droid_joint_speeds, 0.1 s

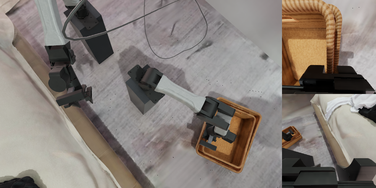R joints 53 111 68 -2 -12 -10, 268 147 476, 26 68 -68, 93 -38 -2, 55. L joints 110 184 118 -20 3 86, -190 659 88, 2 8 -100, 41 -91 -6, 6. Camera 172 411 1252, -15 -17 -97, -75 66 0

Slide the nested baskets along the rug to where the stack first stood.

[0.00, 0.00, 0.00, 0.00, 0.00, 0.00, 0.27, -0.26, -0.15, -0.40, 0.30, -0.02, -0.26, 1.00]
